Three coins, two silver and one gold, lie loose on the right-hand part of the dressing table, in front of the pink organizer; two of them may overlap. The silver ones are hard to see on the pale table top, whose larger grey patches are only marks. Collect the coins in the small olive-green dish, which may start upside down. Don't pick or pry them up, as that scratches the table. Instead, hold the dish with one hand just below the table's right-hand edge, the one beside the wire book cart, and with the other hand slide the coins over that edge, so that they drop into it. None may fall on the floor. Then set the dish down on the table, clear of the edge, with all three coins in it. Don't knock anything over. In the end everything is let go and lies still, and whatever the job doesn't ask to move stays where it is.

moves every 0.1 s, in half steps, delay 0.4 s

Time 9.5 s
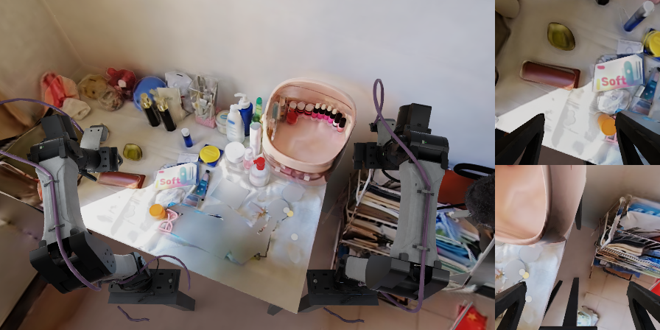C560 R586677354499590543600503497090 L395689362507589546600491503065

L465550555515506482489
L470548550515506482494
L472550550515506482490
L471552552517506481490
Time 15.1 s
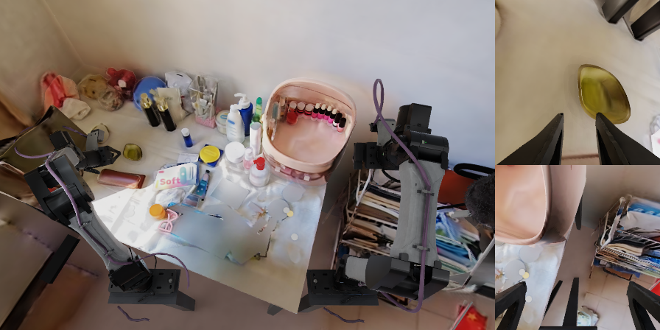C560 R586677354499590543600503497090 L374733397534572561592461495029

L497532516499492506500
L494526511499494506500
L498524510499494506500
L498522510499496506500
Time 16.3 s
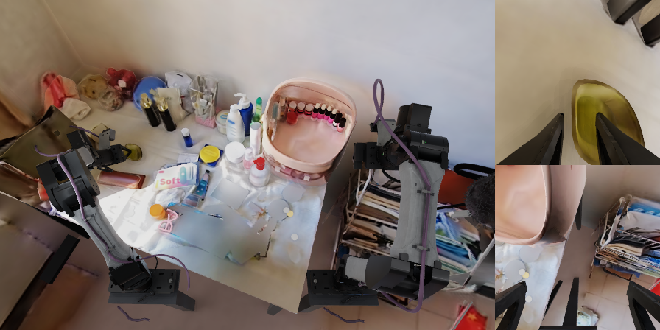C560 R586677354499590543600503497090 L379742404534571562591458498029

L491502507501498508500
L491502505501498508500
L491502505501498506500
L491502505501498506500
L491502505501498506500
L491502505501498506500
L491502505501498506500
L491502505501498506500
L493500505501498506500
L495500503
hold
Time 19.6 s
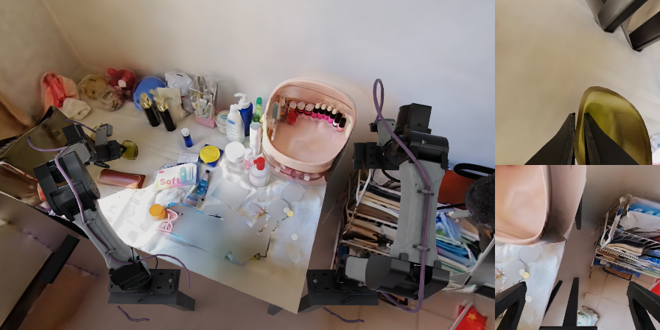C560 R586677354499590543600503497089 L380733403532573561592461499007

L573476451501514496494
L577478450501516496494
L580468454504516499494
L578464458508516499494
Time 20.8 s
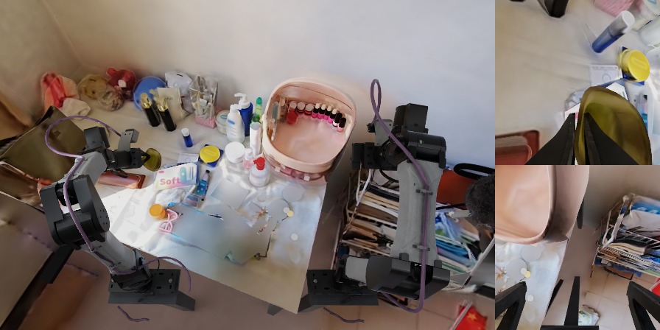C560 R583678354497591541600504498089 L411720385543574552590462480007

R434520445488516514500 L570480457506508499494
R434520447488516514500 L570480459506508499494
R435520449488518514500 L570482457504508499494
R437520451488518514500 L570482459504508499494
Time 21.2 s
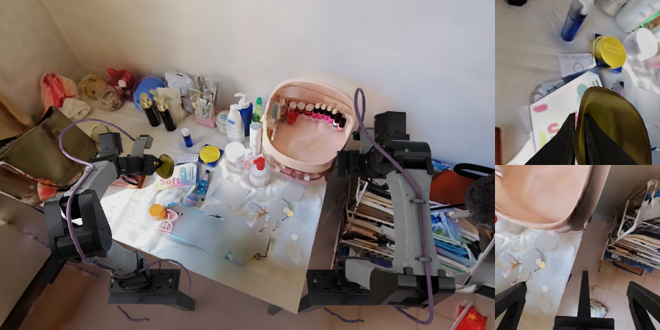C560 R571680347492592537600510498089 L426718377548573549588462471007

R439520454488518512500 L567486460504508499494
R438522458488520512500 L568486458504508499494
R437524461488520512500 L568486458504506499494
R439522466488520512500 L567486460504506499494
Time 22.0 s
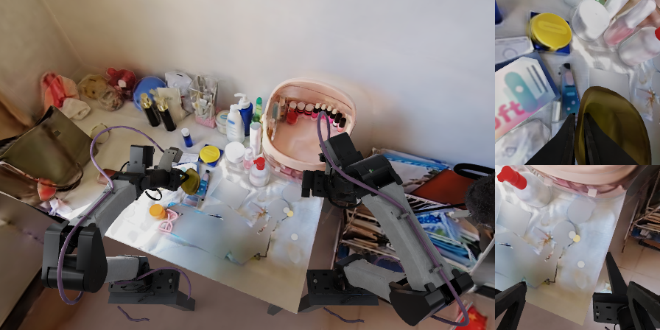C560 R546688332482595524598520491089 L451716362555573542582463457007

R422530491490520515486 L565486464506504499494
R422530493490518515493 L562486466507502497494
R420528495489518516485 L564486466505502497494
R418528495491516517485 L562486467505502497494
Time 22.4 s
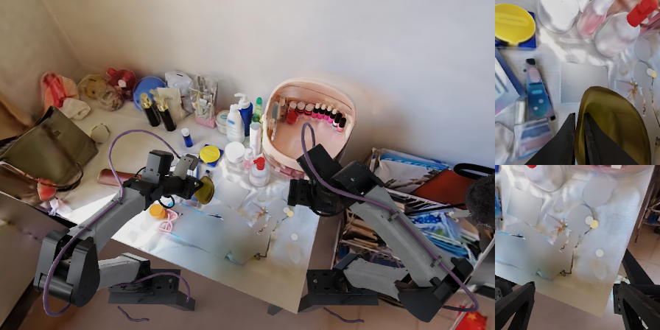C560 R536691328478595520596525487070 L462716355557573538579463451007

R420526493491514517492 L561484471505502497494
R440520494492512515500 L541484486505498497494
R450516496492512513486 L535484494505498495494
R456512495494510511486 L533482497507498495494
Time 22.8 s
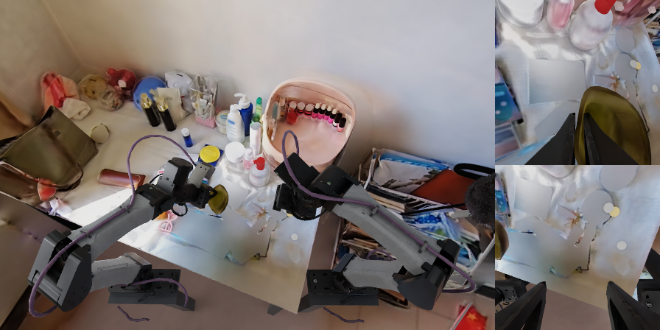C560 R524696326474595516594529480050 L474716348559573534576464445007

R455514493494506509493 L535480498507498495494
R461514494492504509500 L535478498507500495494
R468512495493504507500 L528478502507498495494
R475512494495504505500 L525476506507498493494
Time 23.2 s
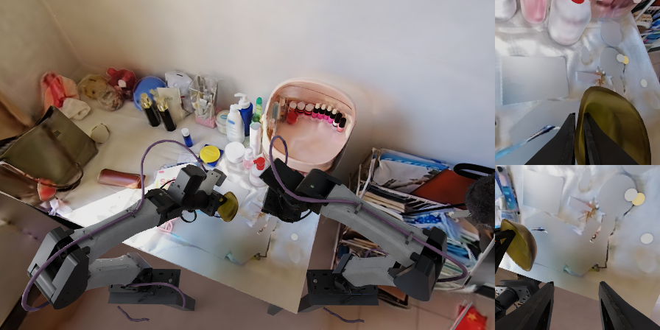C560 R515700325469594515591534475036 L481716343560574532574465443007

R475510492495502505500 L523476506507498493494
R477510492495502505500 L523476506505498493494
R479510495495502503500 L526476504505500493494
R481510493 L523476506505500493494
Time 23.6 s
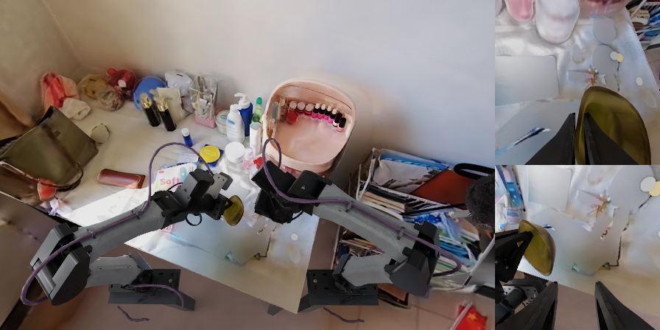C560 R509701324466593513589536472032 L486716340560574530573465441007

R485510493 L517476507507498493494
R491506494 L513478510507498493494
R494504497 L510478512507498493494
R497504495 L508478511505498493494
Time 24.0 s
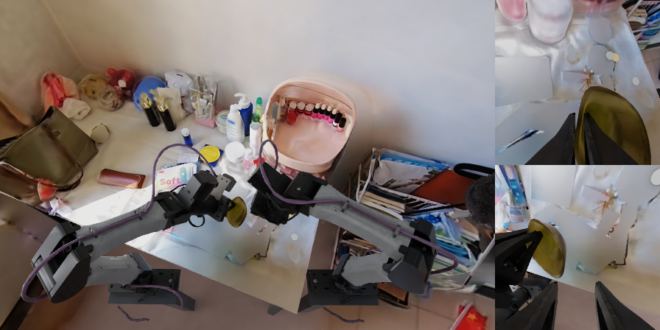C560 R507702324465593512588537471032 L488716339560574530572465440007

R497504495 L508478511505498495494
R497504495 L508478511505498495494
R497504495 L508480511505498495494
R497504495 L507482509505498495494
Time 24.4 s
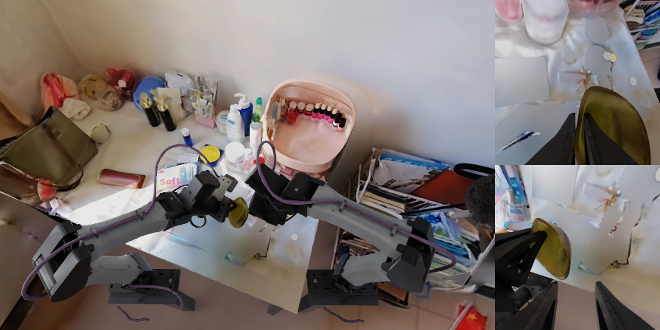C560 R506703324464593512588538470032 L489716338561574530572465440007

R497504495 L507482509505498495494
R496504497 L507482509505498495494
L507482509505498495494
L507482509505498495494
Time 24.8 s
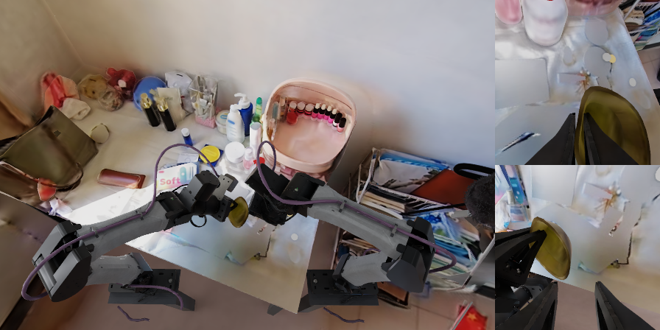C560 R506703324464593512588538470032 L490715338561573530572465440007

L507482509505498495494
L507482507505498495494
L505484507505498495494
L503488505
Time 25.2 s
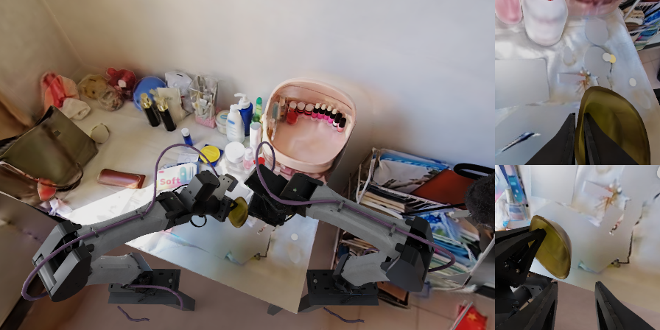C560 R505703323464593511588537470032 L490715339561573530572465440007

L502490502
L502492500
L502492500
L502492500
L500492500
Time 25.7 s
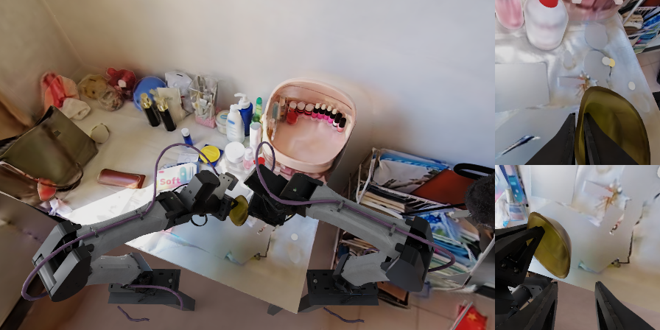C560 R505703323464593511588537470032 L490714339562572532572465440007

L500492500
L500492500
L500492500
L500492500
R484514497503510496500 L500492500
R468528495503518492500 L500492500
R458538497506524489500 L500494500
R463538506510530489500
R473522516511528492500
R482514521512522498500
R490510527510516500500
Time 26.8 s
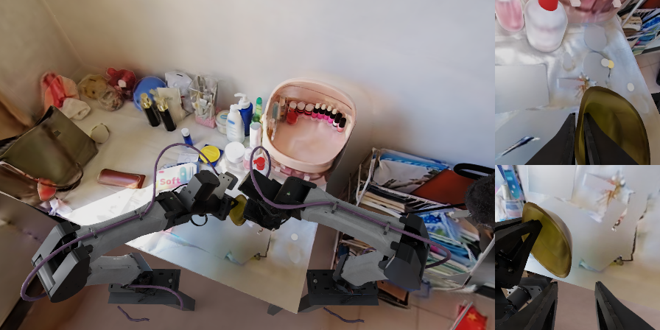C560 R502706321467594511588535468032 L490713339562571532572465440007

R492510527510510502500
R496514522508508499500
R499516518506506499500
R499516518506506499500
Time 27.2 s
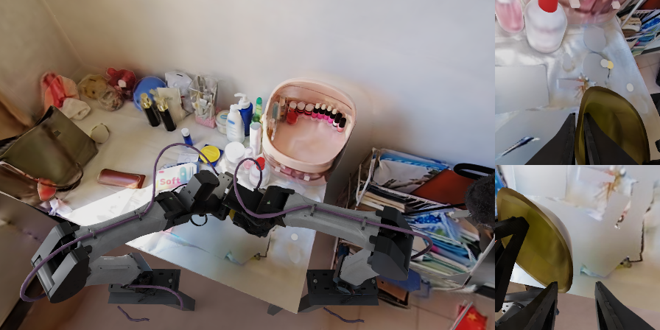C560 R497712320473595515587531461032 L490713339562571532572465440007

R499514518506504499500
R501514518505504497500
R501510518505504497500
R502508514
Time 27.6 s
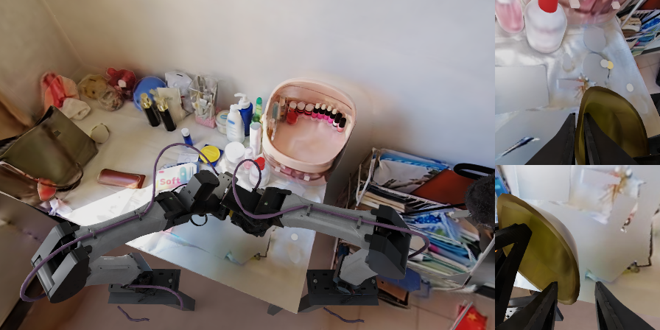C560 R495715322472594517585533459032 L490713340562571533572465440007

R502506511
R505504509
R505504509
R505504509
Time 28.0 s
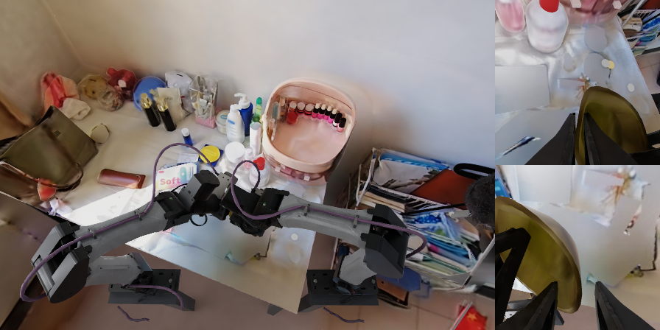C560 R495716322472594518585533459032 L490713340562571533572465440007

R505504509
R505504509
R505504509
R505504507
R505502507
R503502505
R504500503
R504500503
hold
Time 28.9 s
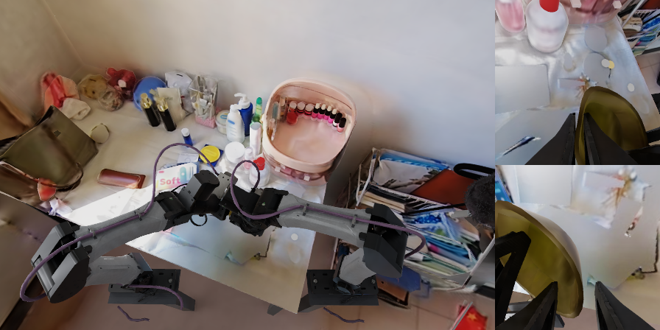C560 R495717323472594519585533459032 L490713340562571533572465440007

R504500503
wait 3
R502500500500500500467
R502500500500500500467
R502502498500500500488
R503502494500498498490
R503502494500496498490
R503502494500496498490
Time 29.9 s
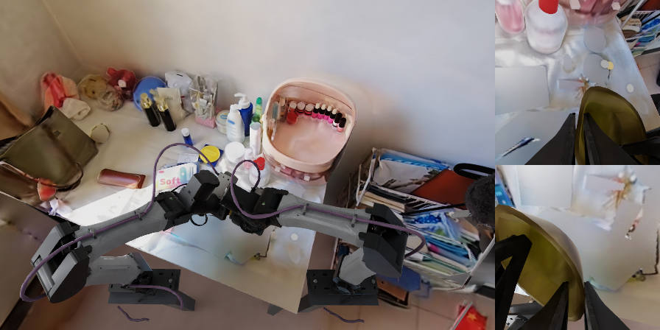C560 R495717324473594520584534458011 L490713340562571533572465440007

R503502496 L502500498500502502518
R503502496 L502500498498502502518
R503502494 L504498499500502500514
R499500496500496500493
R499498496500496500493
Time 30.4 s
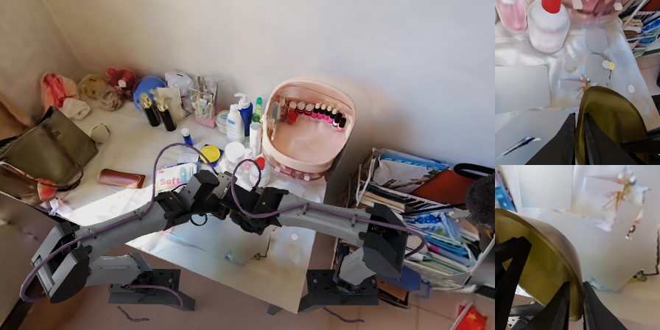C560 R495717324473594521584534458010 L490713340561571533573465441009

R499496496500496500493
R499500496 L491494494
R499504496 L483486491
R501508496 L468470483
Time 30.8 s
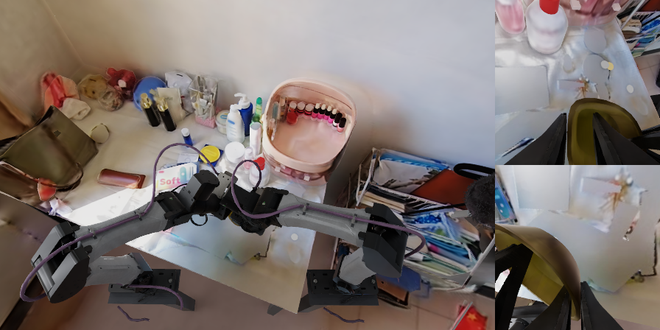C560 R496717324474594520584533458007 L490713340562571533572464440024

R501512496 L455456477
R515514494500494502493 L455452475
R532516493499492504493 L457456477
R556510493499488506493 L476486484497508506500
R568494495500484510493 L491510491501518506500
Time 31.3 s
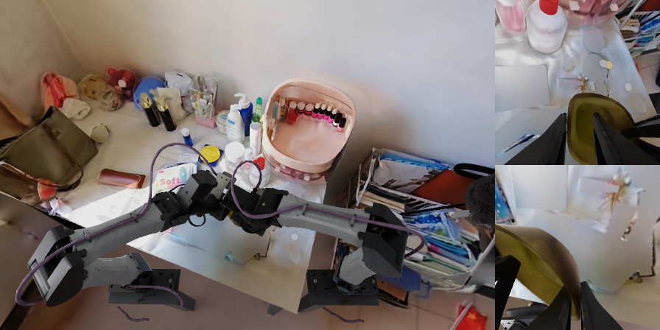C560 R496718324474595520585532457007 L489710338563570533572465440024

R565484496502482514493 L503522496503524505500
R564488494502480512494 L516526503508528503500
R566496490500478510493 L527528506510530502500
R567498489500476510493 L533530507512530500500
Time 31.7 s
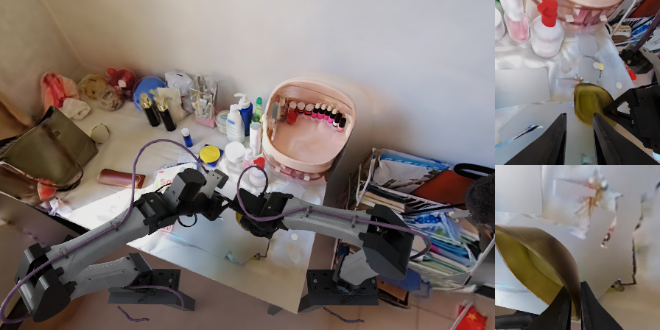C560 R505725323478596517586528458007 L485702336565568534569465437024

R569498489500476510494 L533528509512530500500
R569498487498474510494 L535526512514532498500
R569500485499474508494 L533526511514530498500
R572504481497472506494 L535524512515532496500
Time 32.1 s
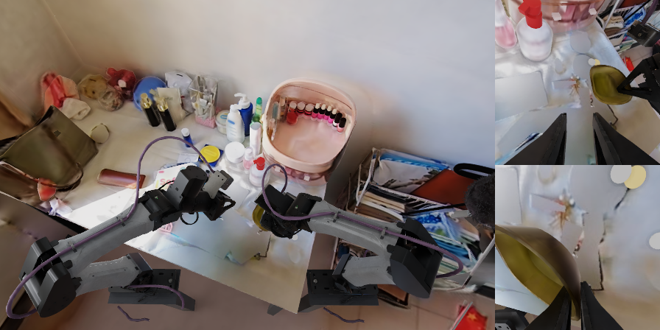C560 R520726323474595515587530462007 L489705337569567527559469426024

R573506477497470506494 L537518512515532494500
R571506477497470506494 L536516514515530494500
R569506475499468508494 L538512516517532493500
R569506475499468508493 L542506519517532493500
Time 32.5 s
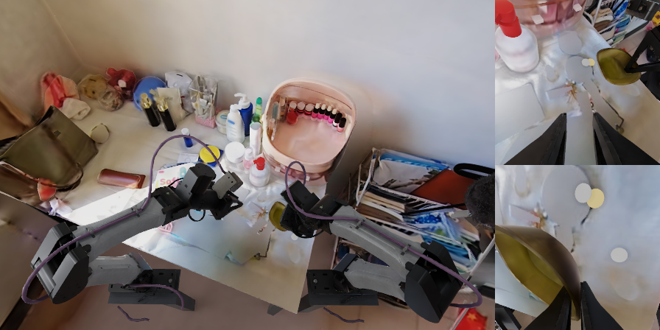C560 R532727323471595514588532465007 L494709338572566521549473417024

R567506474499466508494 L540506519517532493500
R565506476499464508494 L540508517517532493495
R563506476500462510494 L538512514517532493495
R561508475500462510494 L537514512515532494500
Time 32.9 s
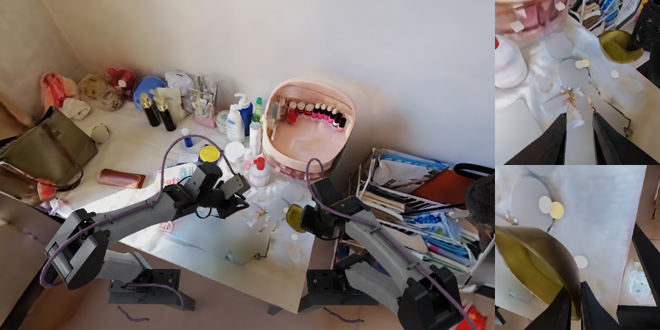C560 R546729322470595510589532468007 L499713339576564514535478409024

R561508475500462510494 L535516512515532494500
R558508479502460511494 L533516511515532494500
R557504483504462511494 L531518509513532494500
R556510493506462511494 L531522509515536494500
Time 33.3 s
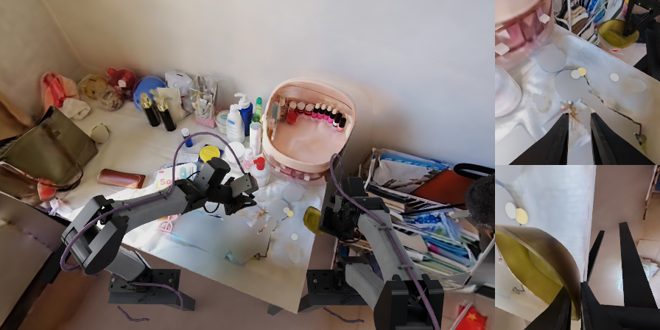C560 R561732321469595507591532472007 L506715341579561507520485403020

R557518501509464509494 L533526507517540495500
R540514504511468506494 L522522504513530496500
R523526508512474502494 L524538500506520499500
R512532514514480498494 L527550496500510500500
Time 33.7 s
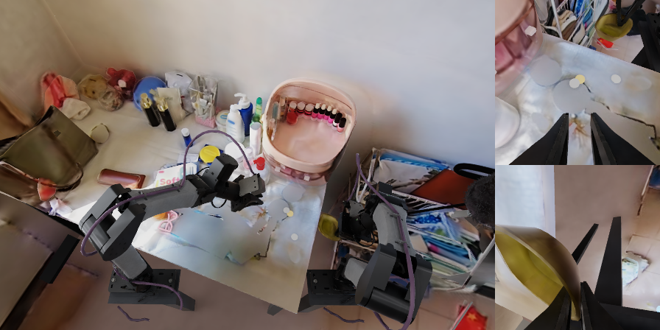C560 R573736317465594499592534478007 L511718343581559499504493400020

R506540511510486502494 L534556501496506499500
R501530504506490501494 L527544498
R501526508506494501494 L522534500
R499524508508494501494 L520526501
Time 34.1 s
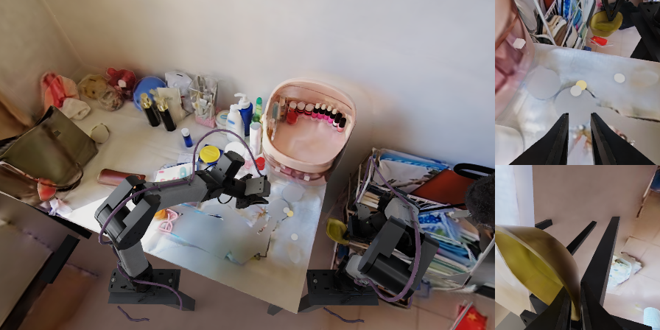C560 R580741317463593496592537490007 L517722345581558493490501400020

R495526505506496503494 L518530501
R493522503504496503494 L514534498
R495518505504496503494 L510532500495498503500
R495514505504496503494 L508530501495498503500
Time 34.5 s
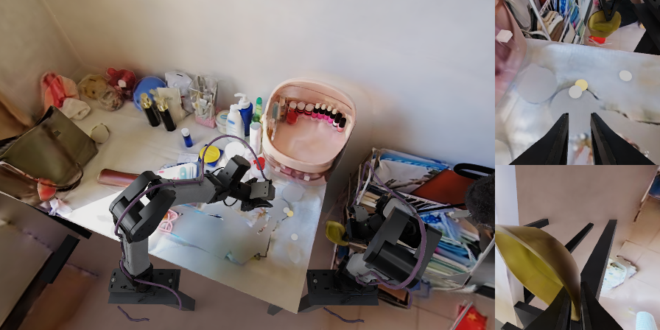C560 R581747317463593496593537493007 L520728345581558491488502401020

R493514505504496503494 L508528501495498503500
R491514503504496503494 L508530501495496503500
R491512503503496505494 L506530501495496503500
R492506501503496505494 L502526500495496505500
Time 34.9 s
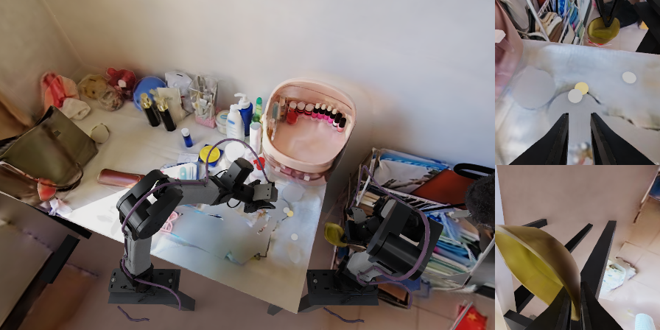C560 R581751317463593496593537493007 L522731345582557490487502401020

R491500503 L498522502493496505500
R490496500 L496520501493496505500
R490494500 L496518499493496505500
R490494498 L496520499493498505500
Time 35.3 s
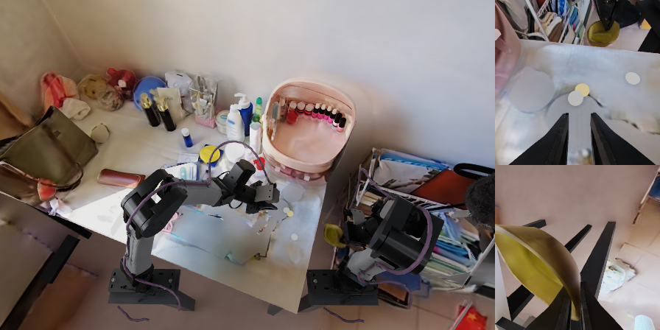C560 R581754317463593496593536494007 L524733345582556491487503401020

R488494498 L496520499493498505500
R488494498 L496520499493498505500
R488494498 L496520499493498505500
R488494498 L496520499493498505500
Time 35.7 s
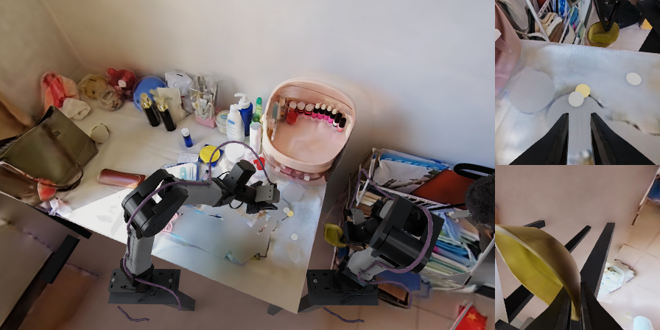C560 R581754318464593497593536494007 L524733345582556491487503401020

R488494498 L496520499493498505500
R490494498 L496516499493498505500
R490494498 L496510499495498503500
R490494498 L496504499
R488494498 L496504499
R488494498 L496502499
R490494498 L496504499
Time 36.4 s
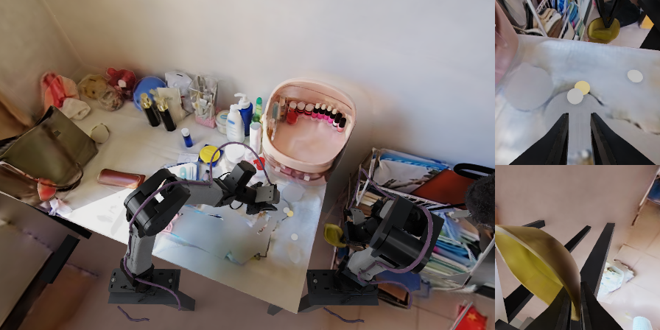C560 R581754318464593497593536495007 L524735345581557490487501401020

R490494498 L496504499
R490494498 L496504499
R490494498 L496504499
R490494498 L496504499
R490494498 L496502499
R492494501 L498502498
R494496501 L498504498
R496496501 L498502498
R498498502
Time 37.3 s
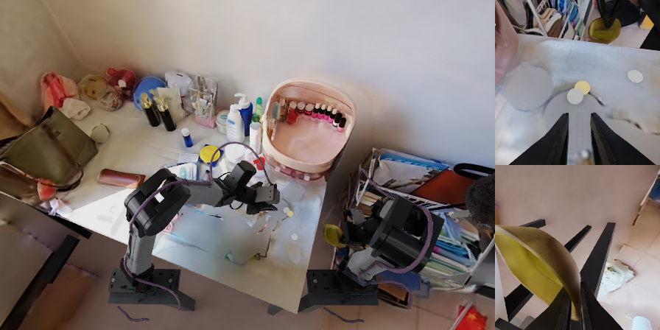C560 R581754317463593496593537495007 L524735345581557490488501401020

R498498502
R497498508495504505494
R494498511488508510494
R493496515481512515494
R495496519479514517494
R491494519479516515494
R488494514479516515494
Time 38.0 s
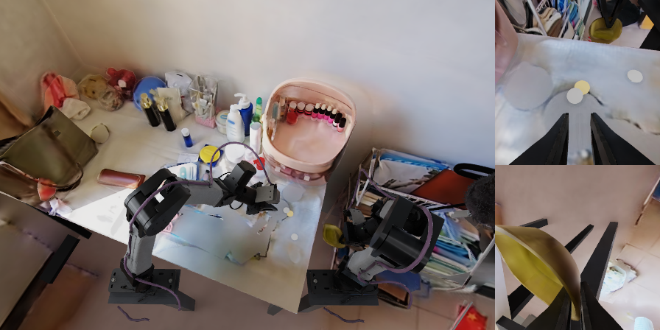C560 R580754317461592495592539495007 L524735345581557490488500401020

R482494509484512510494
R483494507491508507494
R483494507493506505494
R482496509495506503494
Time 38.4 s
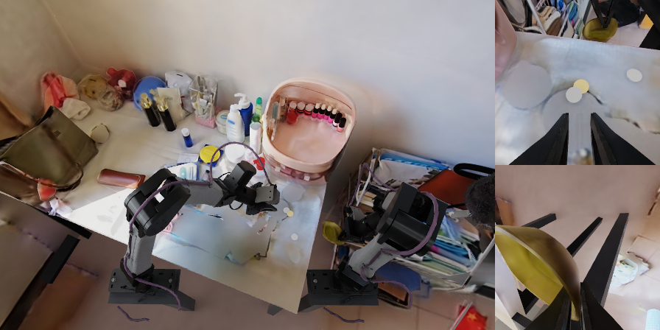C560 R579754319454588489589544486007 L524735344581558490488500401020

R482496509496506501494
R484498510
R484498510
R486498510
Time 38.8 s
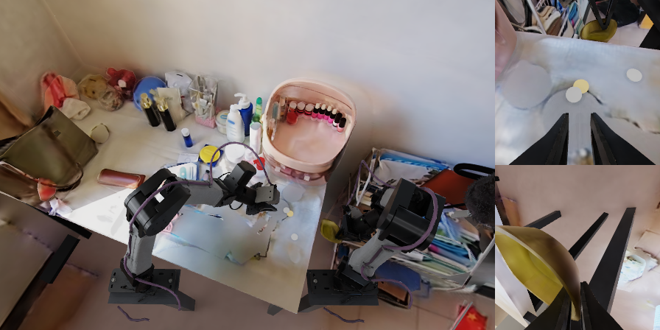C560 R577753320451586486587546483007 L524736344581558490488500401020

R484498512
R500500500500500500494
R500500500500500500494
hold
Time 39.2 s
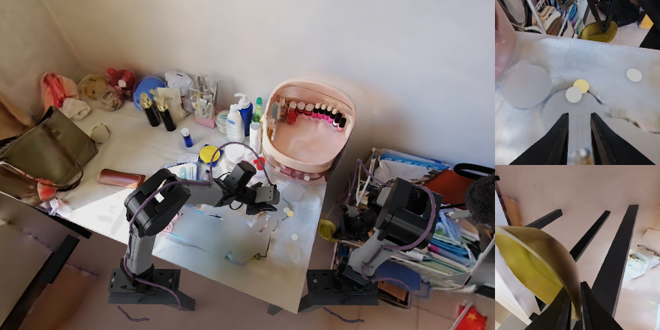C560 R575753320451586485587546481007 L524736344581558490488500401020

hold
L508514503
L515528505
L515536505
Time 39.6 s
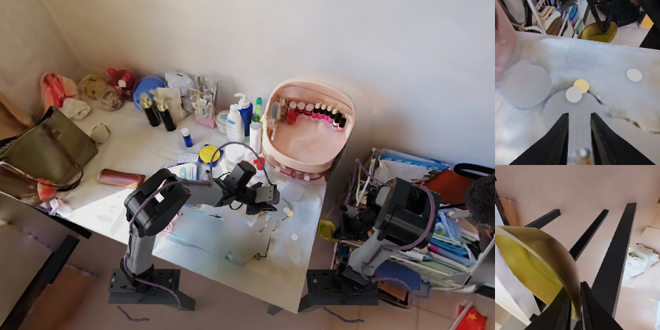C560 R575753320452586484587544480007 L524736344581558490488500401020

L514538502
L512526500
L514518500
L516516501
L518518501
L522518500
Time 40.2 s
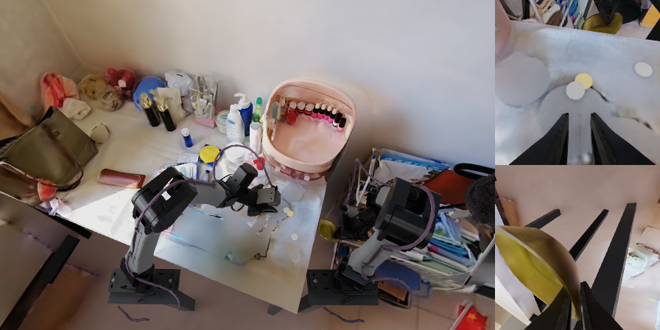C560 R575753320452586484587544480007 L525741345580559490488498401020

L524518500
L529518499
L529522495
L530526489
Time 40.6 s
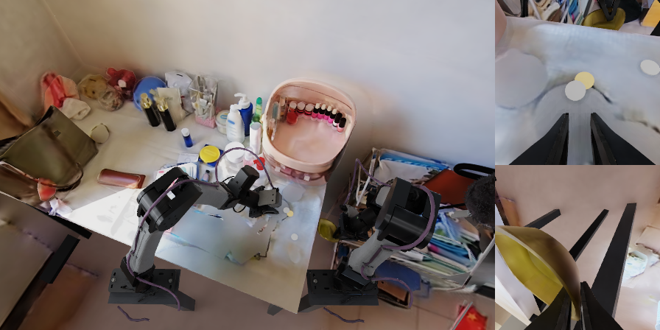C560 R575753320452586484587544480007 L526744345580559490488499401020

L531530485
L531532481
L530534478497498506500
L528534478497498508500
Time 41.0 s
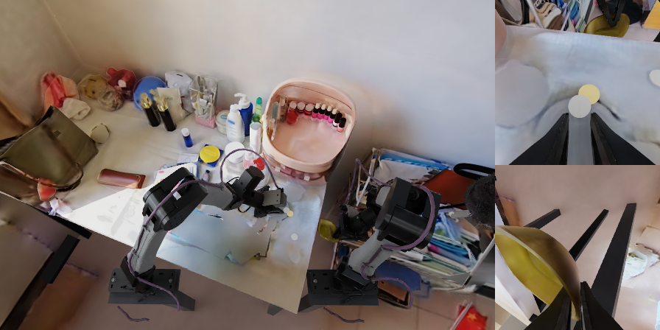C560 R575753320452586484587544480007 L532744345582556490488501401020

L526534478496498510500
L526536478494498509500
L524536478494498509500
L524536478494498509500
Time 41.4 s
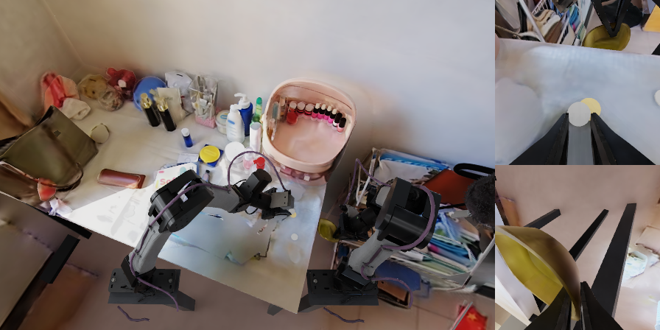C560 R575753320452586484587544480007 L539744343583555491487502401020

L524536478494498511500
L522536479494498511500
L517536481494498511500
L511536482494498511500
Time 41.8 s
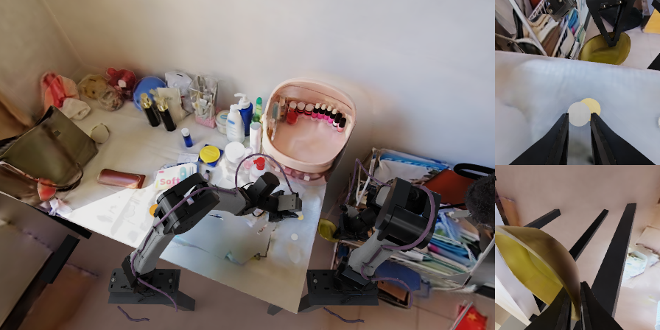C560 R575753320452586484587544480007 L544744341583554491487503401020

L502522486496498510500
L496508489496498510500
L491510491496498510500
L491510491496498510500
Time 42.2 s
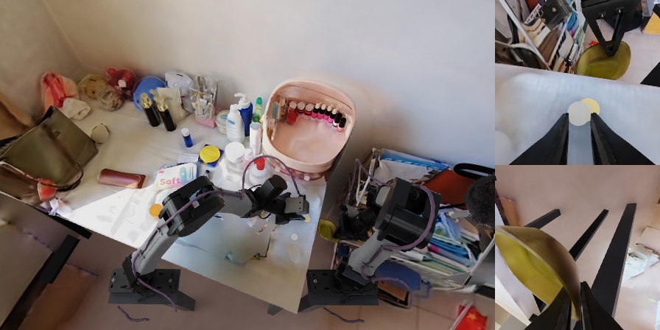C560 R575753320452586484587544480007 L550744339583555491487502401020

L491510491496498510500
L491510491497498508500
L491510491499500508500
L491510491499500508500
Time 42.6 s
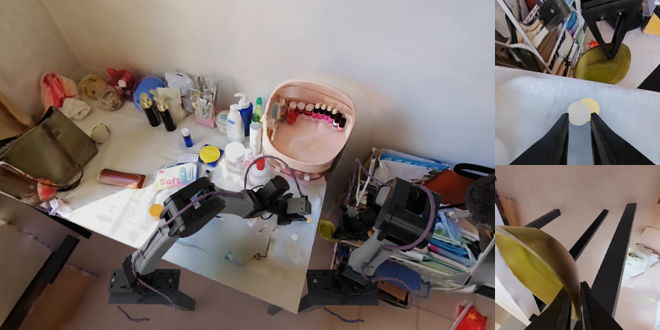C560 R575753320452586484587544480007 L550744339583555491488501401020

L491510491499500508500
L491510491499500508500
L491510491499500508500
L491510491499500508500
